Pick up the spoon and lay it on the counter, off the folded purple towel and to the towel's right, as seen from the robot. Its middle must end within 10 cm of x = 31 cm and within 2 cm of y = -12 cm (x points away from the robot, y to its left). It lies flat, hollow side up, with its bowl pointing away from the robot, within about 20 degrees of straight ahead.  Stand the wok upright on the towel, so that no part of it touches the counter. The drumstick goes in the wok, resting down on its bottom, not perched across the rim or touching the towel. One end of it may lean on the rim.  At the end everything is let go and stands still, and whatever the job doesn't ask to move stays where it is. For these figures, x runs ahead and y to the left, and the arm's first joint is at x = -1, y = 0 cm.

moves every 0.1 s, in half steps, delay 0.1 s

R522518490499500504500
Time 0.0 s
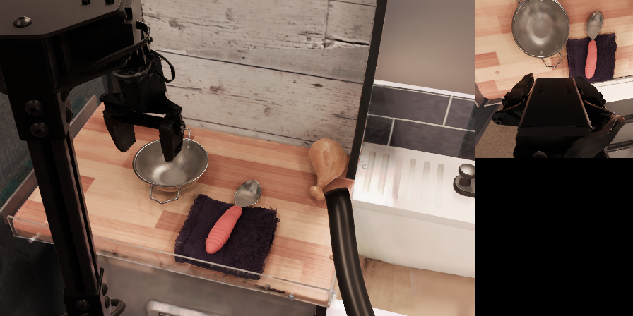C541 R473611384510599496410511541051

R543536478494500509500
R542536474492504509500
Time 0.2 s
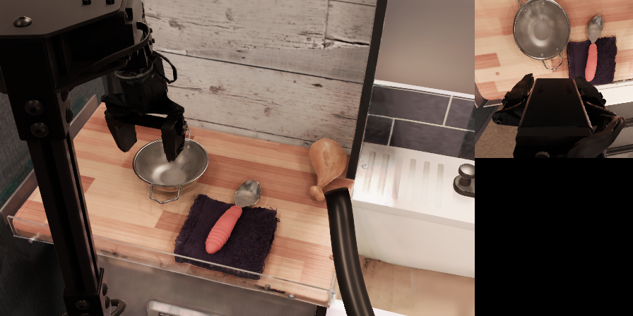C541 R476613383508600497408509539051

R550536473495506507493
R552538474494502509493
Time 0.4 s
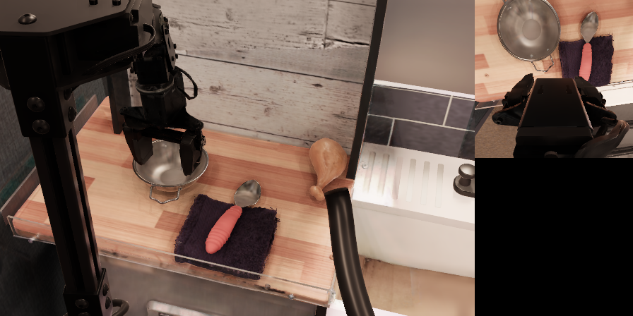C541 R480616382506600497408507539049

R550538473494504509500
R544534476494506509500
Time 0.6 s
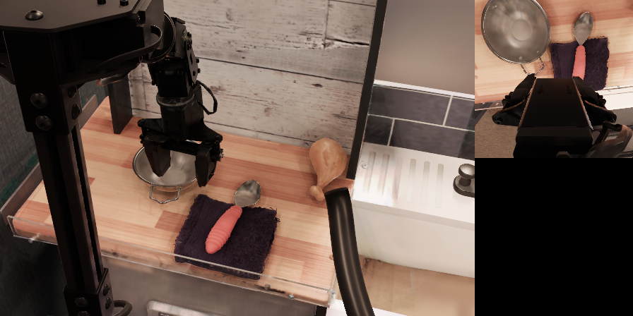C541 R485620380504600496408505539045

R526520481495504507500
R522518482495504505500
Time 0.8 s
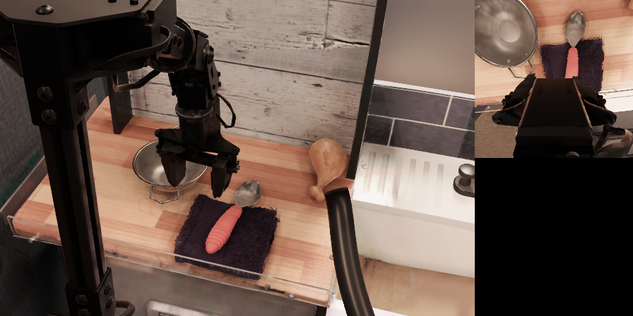C541 R488621379502600495409504541045

R520518484495502505500
R520520484495502505500
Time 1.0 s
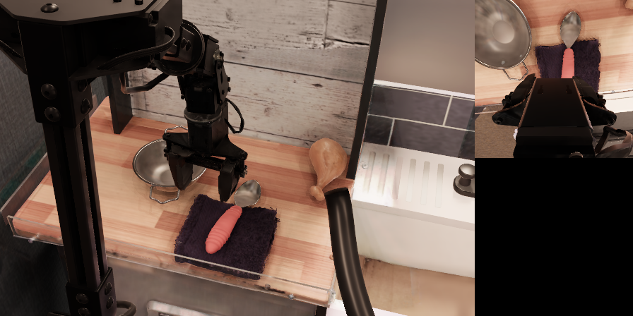C541 R490623379501600494409503541045

R517516485
R513514484497502505500
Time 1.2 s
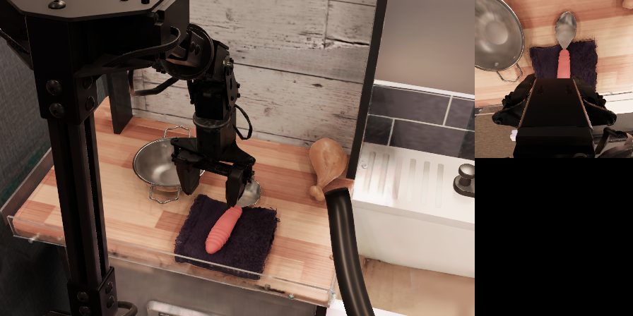C541 R492624378500600494409503541045

R513514484497502505500
R513514486
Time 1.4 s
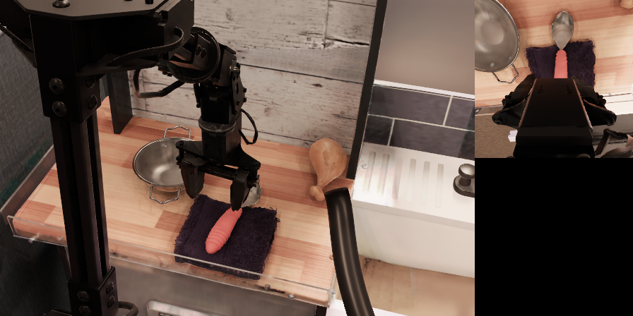C541 R493625378499600494409501541045

R513514486
R509512487
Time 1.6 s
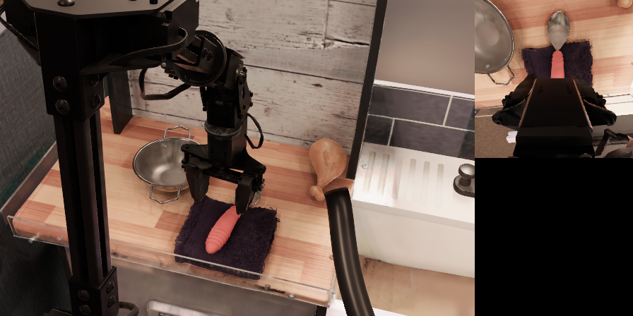C541 R494626377499600494409501542045

R505508487495500503500
R502506490
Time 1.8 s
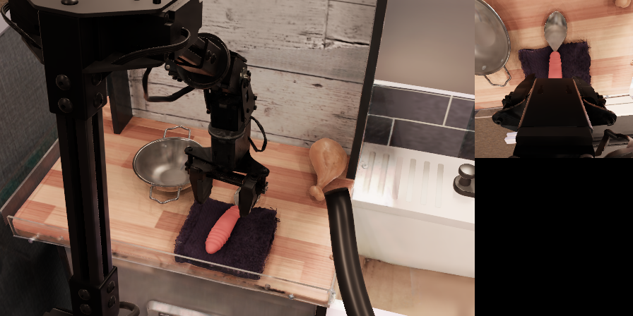C541 R494626377499600494409501541045

R500504490
R500504490
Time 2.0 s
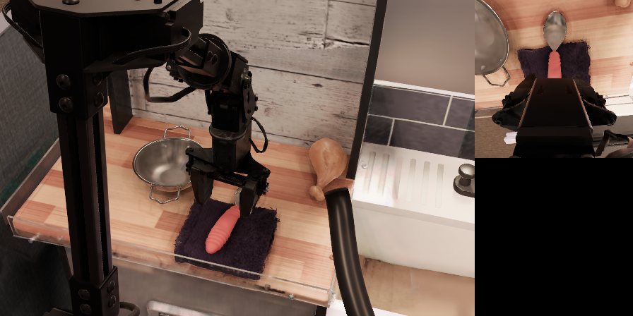C541 R495626377498600494409501541045

R500504492
R499504494
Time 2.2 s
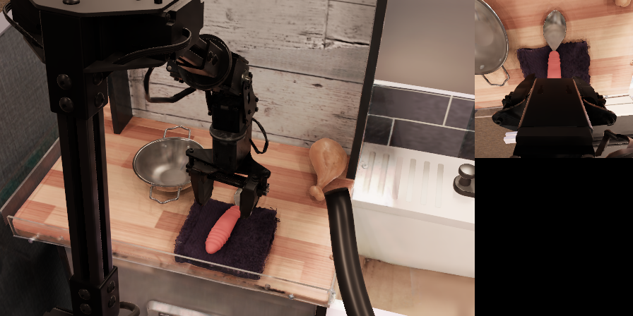C541 R495626377498600494409501541045

R499504494
hold
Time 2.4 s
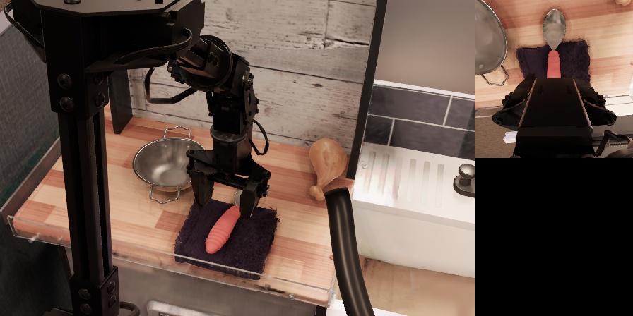C541 R495627376498600493409501541045

hold
hold
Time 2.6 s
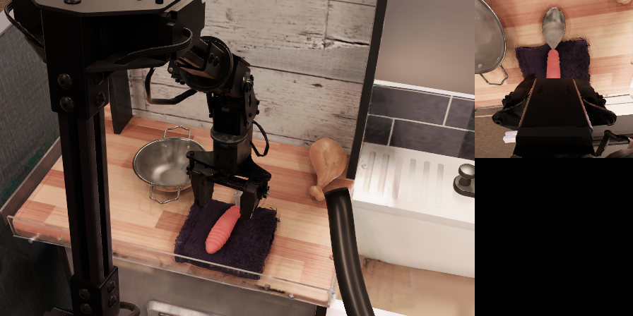C541 R495627376498600493409501541045

hold
R496520499
R492540500500498502500
R494538501
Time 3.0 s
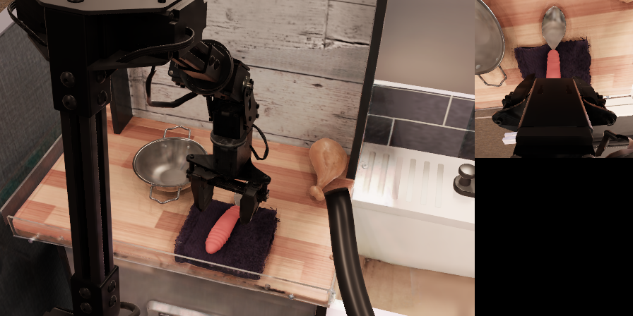C541 R494630376497600493409500542045

R494528499
R496514501500498500460
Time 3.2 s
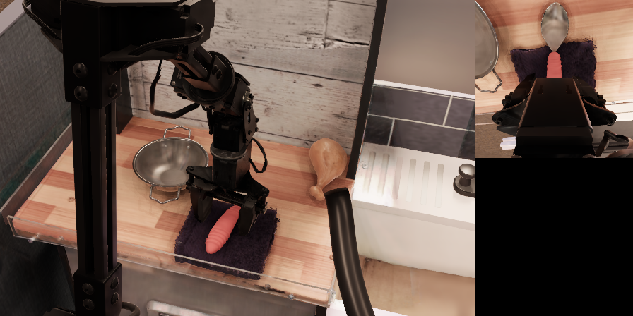C541 R494633376497600492409500541045

R498506502500498500460
R497502504500498500470
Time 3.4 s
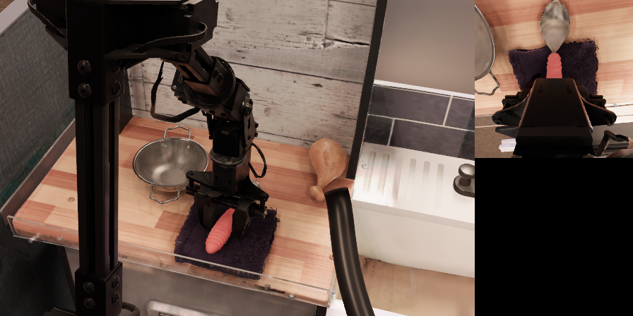C541 R494634375496600491409500541022

R497500504502498498479
R497500504502498498479
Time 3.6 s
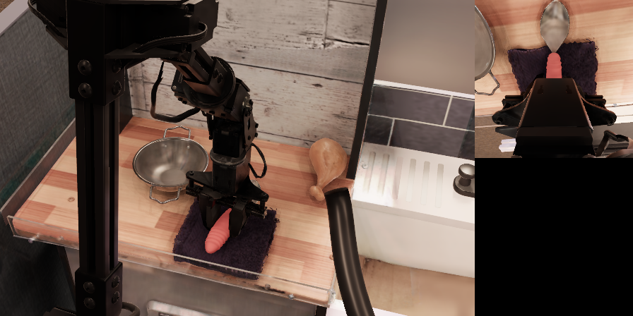C541 R494634375496600492409500541022

R497500504502498498479
R499474506
R502450509
R503440507
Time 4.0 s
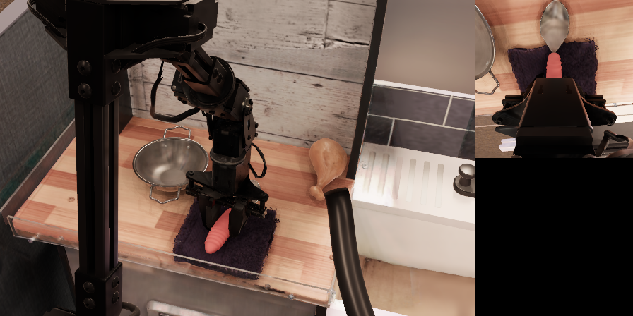C541 R494631375496599490409500541022

R502438509507500497490
R501462504
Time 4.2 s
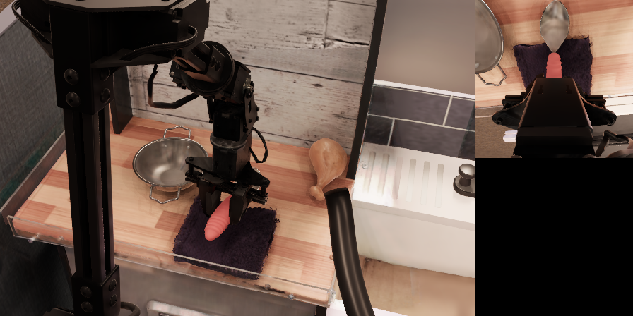C541 R494626375496600491409500542022

R501480504
R500490502
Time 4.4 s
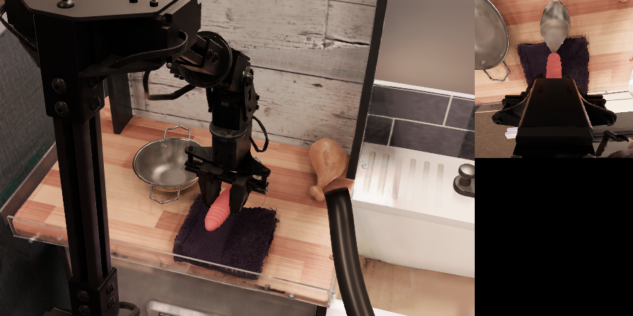C541 R494625376497600493409500542022

R500492502
R500492502
R500492502
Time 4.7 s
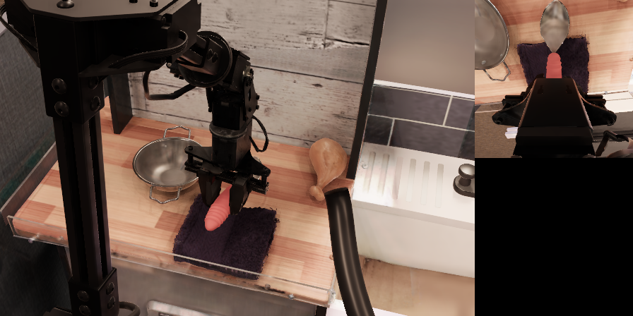C541 R494624376497600493409500542022

R502494502
hold
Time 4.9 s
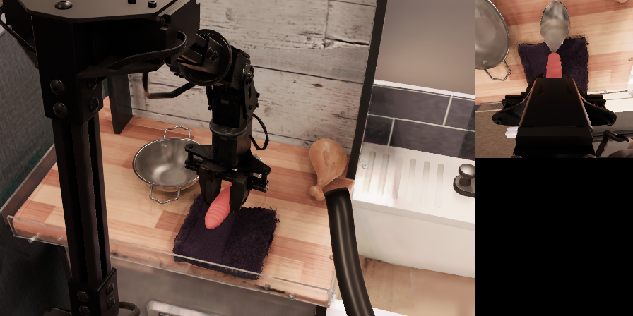C541 R494624376497600493409500542022

hold
hold
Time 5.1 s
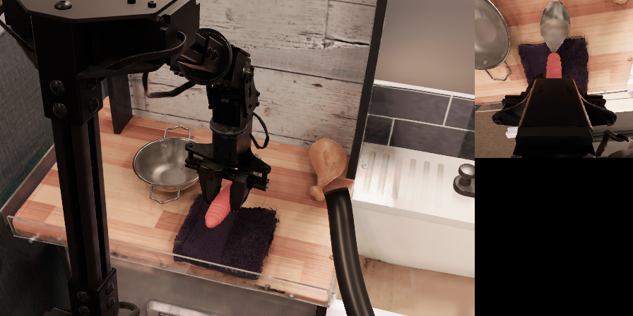C541 R494624376497600493409500542022

hold
R526506485502496498490
R551512471505492497490
R553514472505496497490
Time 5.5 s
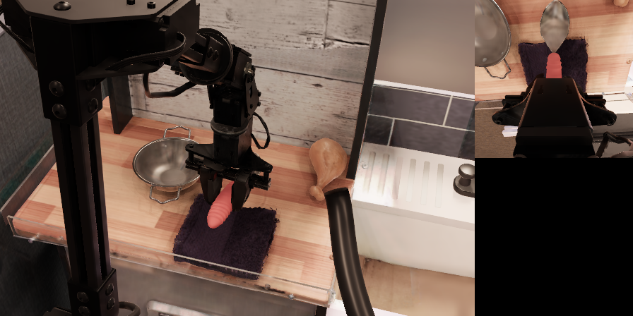C541 R497624375497600494407499536022

R559516469503498496490
R564518468504494499490
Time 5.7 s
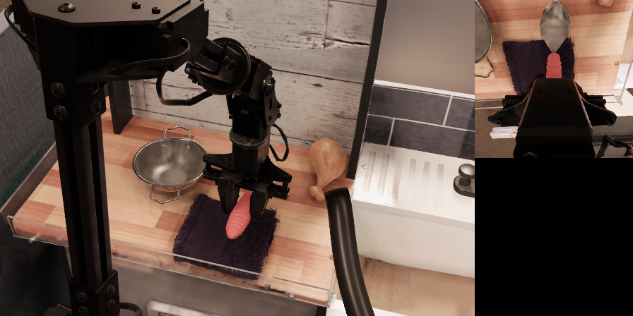C541 R502625372499600496406500534022

R562520466502496498490
R549516469502500498490
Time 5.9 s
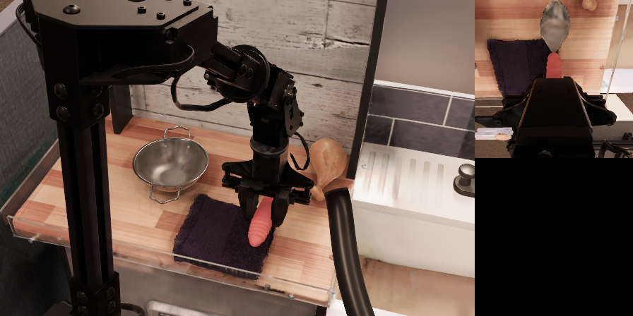C541 R508625370500600499405500531022

R531526476
R524530480500500500490
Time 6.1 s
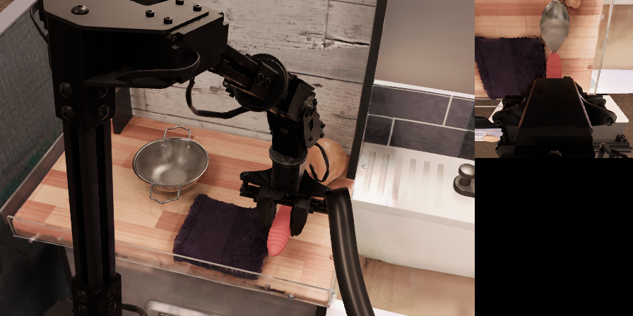C541 R512627368501600500405501530022

R518532483
R515528485
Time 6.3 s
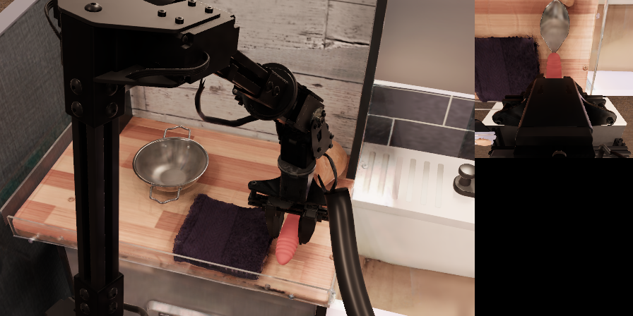C541 R513629367501600500404501529022

R513524486500500502490
R513520488
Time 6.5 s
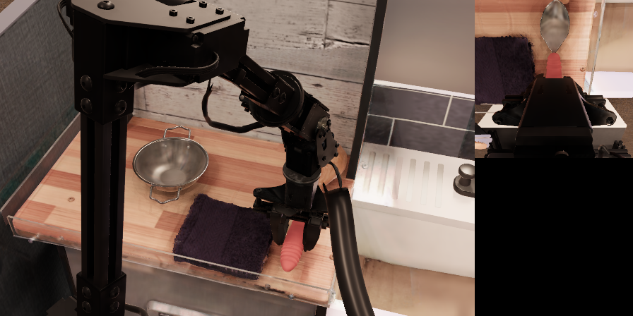C541 R515631367501600500404500528022

R512518490
R506520491
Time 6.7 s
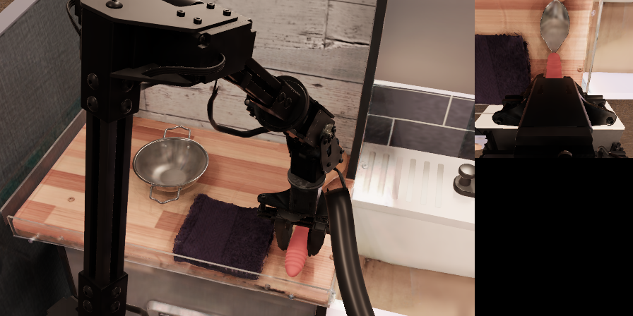C541 R516632366500600500404500529022

R504522493
R504520493
